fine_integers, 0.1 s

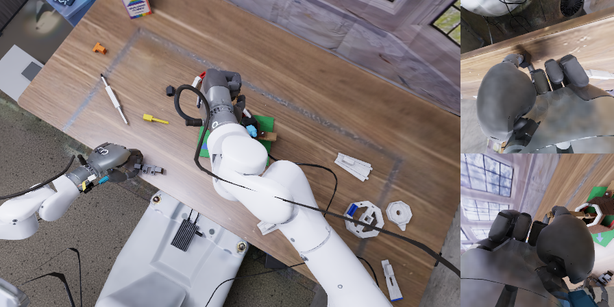R 579 -11 326, 72 -27 -64, -38 -92 -3, 12, tips -32 -156 234, -32 -175 235, -13 -152 139, 9 -147 136, 26 -157 126. L 327 210 22, 12 -32 -94, 94 35 0, 13, tips -32 147 234, -33 169 234, -12 143 142, 9 141 144, 23 151 131. Camera 318 -134 956, 20 11 -97, 48 -88 0
57856,-1139,32630,26720,-5503,12617,1188,-3209,-15566,23358,-3163,-17458,23511,-1346,-15180,13914,874,-14719,13611,2632,-15699,12574,32738,20968,2202,16195,23326,-2797,1318,-3247,14744,23423,-3274,16871,23436,-1185,14348,14230,923,14143,14383,2331,15097,13136

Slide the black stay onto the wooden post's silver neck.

57858,-1140,32614,26712,-5509,12623,0,-3207,-15559,23361,-3150,-17418,23495,-1347,-15182,13912,874,-14719,13611,2632,-15699,12574,32825,21003,2386,16185,23324,-2774,0,-3247,14744,23423,-3274,16871,23436,-1186,14351,14226,923,14143,14383,2331,15098,13136
